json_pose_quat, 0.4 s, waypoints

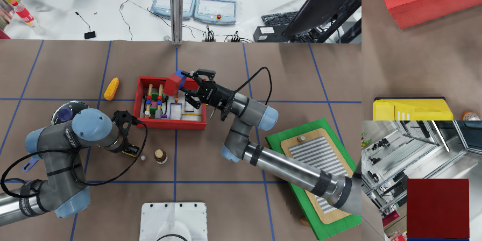R 517 -30 305, 42 90 9, 50 -31 81, 50. L 326 190 97, -1 0 -100, -35 -94 0, 63. Camera 188 -20 788, 36 -1 -93, 0 -100 1
{"right": {"position": [0.517, -0.030, 0.305], "rotation": [0.069, -0.339, -0.585, -0.734], "gripper": 0.050}, "left": {"position": [0.326, 0.190, 0.097], "rotation": [0.000, -0.984, 0.179, 0.003], "gripper": 0.063}}

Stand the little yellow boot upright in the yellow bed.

{"right": {"gripper": 0.010}, "left": {"position": [0.334, 0.187, 0.057], "rotation": [0.000, -0.984, 0.178, 0.002]}}
